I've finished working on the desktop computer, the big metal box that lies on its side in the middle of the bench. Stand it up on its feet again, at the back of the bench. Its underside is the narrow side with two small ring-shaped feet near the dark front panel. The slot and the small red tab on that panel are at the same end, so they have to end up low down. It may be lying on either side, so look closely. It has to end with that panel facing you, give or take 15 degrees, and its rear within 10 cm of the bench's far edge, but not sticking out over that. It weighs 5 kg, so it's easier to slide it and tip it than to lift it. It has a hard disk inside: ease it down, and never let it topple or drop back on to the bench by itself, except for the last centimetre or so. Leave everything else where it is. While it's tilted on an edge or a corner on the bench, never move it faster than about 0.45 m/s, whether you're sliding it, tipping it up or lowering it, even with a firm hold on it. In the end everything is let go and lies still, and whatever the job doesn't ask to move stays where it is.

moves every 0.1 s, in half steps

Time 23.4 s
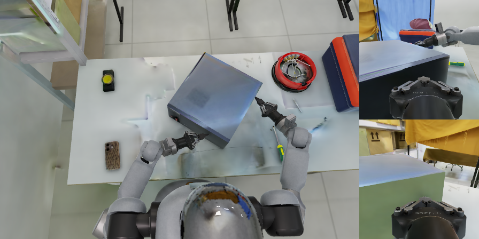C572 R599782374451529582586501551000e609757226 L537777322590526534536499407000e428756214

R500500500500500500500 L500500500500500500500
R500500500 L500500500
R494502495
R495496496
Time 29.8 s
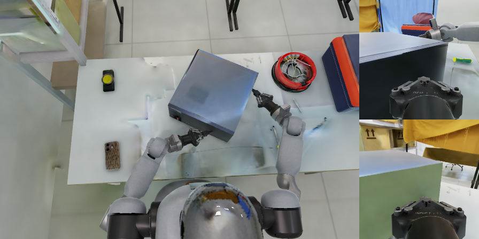C572 R597788388451530582586501551000e607759242 L542786328590527535537497407000e433760220

R501508486 L496506492
R502502494 L498504493
R501502496 L499502494
L500498500
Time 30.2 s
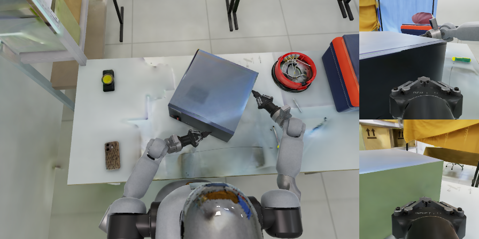C572 R597789387451530582586501551000e608759240 L542787327590527535537497407000e432759219

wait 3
R504502498 L470500496
R507502498498498499500 L440502494
R508500496 L429504498
R510502498 L436500512
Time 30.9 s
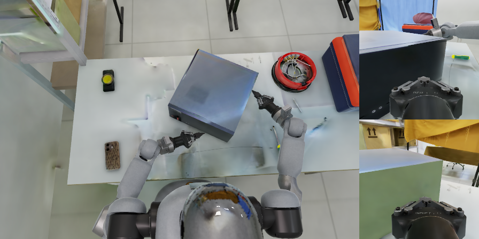C572 R598789386450530581585501552000e608758240 L531787326590527535537497407000e427756217

R507502498498498499500 L435502522
R508502499 L431506531
R507504501497500497500 L429508532
R506506502 L429506532500500503500
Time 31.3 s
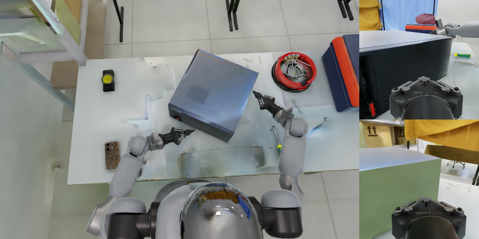C572 R600790386450532580585501553000e610758240 L518788331590527534536497407000e422754219

R506504502498498499500 L431506534
R503506503 L432506535e487496515
R503506503498498499500 L431508534e492496516
R500508503 L432506535
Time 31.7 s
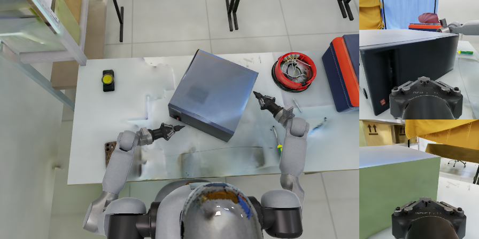C572 R601791386449533580585501553000e610757241 L505789337590528534536497407000e419753223

R502508504497498497500 L431506537
R502508504 L431506537
R502506504 L431508537502498501500
R500508503498498499500 L434508536
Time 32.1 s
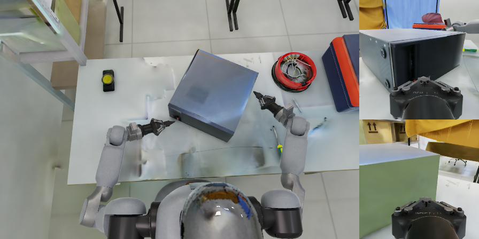C572 R601792386449535579584501554000e611757242 L493789343590528534536498407000e415751229

R500510503 L433508538
R502508504500498497500 L433508538
R501508506498498496500 L435510545
R499508504 L441514550502500501500
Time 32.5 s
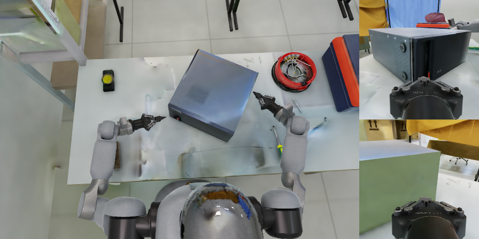C572 R601794387449536578583500555000e612756243 L481791351590527534536499407000e414750237

R499506504498498499500 L445514551
R500510503 L477520556
R501506506 L506520559e510494563
R499508504 L522516555e513494560
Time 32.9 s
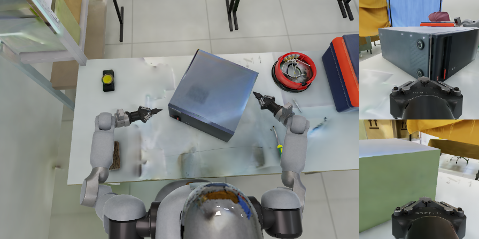C572 R601795387448537577583500555000e612756244 L477793362590528535536500407000e415749248

R500504503 L512514533
R497502503 L519508518
R496502505 L528508510
R496502505 L532504508
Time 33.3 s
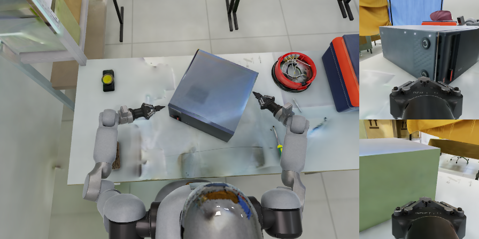C572 R601796387448537577583500556000e612756245 L481795366590528535536499407000e417749253

R496502505 L526504506
R495502503 L522502505e498496506
R496500502 L520500504e495496506
R497500503 L513500503
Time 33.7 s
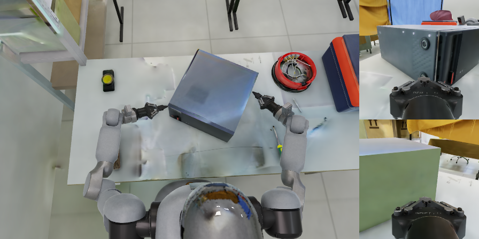C572 R601796387448537577583500556000e612756245 L485795367590528535536499407000e417749254

R497502503 L512500505
R497500503 L512500505
R496500502 L516502503
L513502503
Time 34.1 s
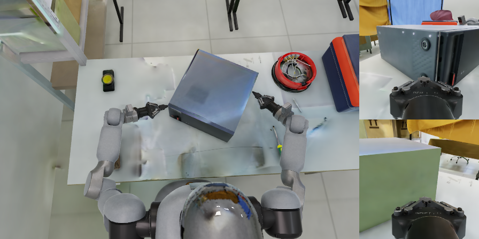C572 R601796388448537577583500556000e612756245 L487795368590528535536499407000e418749254

L509500502
L504500501
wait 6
R498500509 L505498497
R497500516497498500500 L511494493
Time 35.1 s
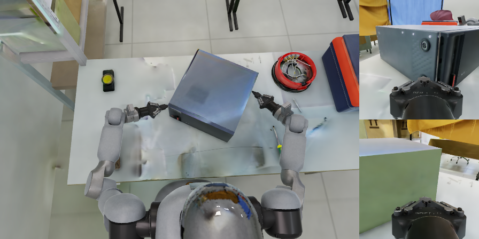C572 R600796389448537577583500556000e612756246 L488795368590528535536499407000e418749254

R496500517 L512494492
R500500513 L508496494
R499502507 L507498495
R496504502 L508500494
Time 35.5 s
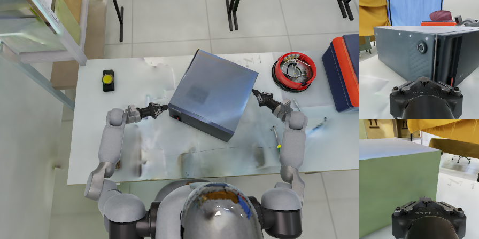C572 R599795391447537576583501556000e612756249 L490794367590528535536499407000e418750253

R493500502 L509500492
R487496503 L515498489
R488486505 L521496487
R485478509 L527492483
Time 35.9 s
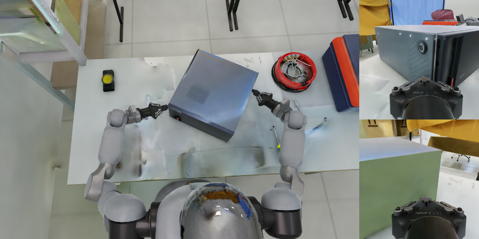C572 R599796392448539576583501556000e611756249 L490794367588529537538500408000e418750251

R484472513 L531488481
R482464516 L533482478500506497500
R481462523507498501500 L533480478501508496500
R479458529509496502500 L535478477502508494500
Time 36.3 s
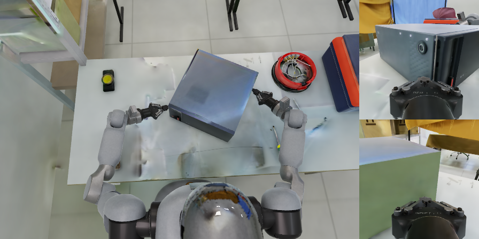C572 R599795393449541576584501555000e611756250 L490794366588530537540499408000e417750250

R476460535507494504500 L535476477502508494500
R474462538506494502500 L533474478502508494500
R471462541506494502500 L533472478504508495500
R500500500500500500500 L500500500500500500500
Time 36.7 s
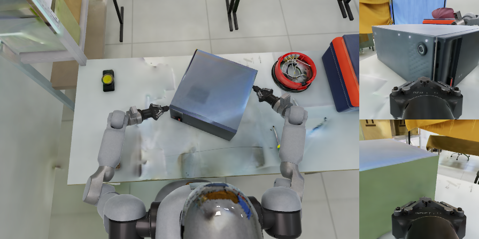C572 R599792396449540576583501555000e611755253 L491793365588530537539499408000e417750249

R500500500 L500500500
R495506488 L498506506
R498502490 L496506505
R499502492 L497504503
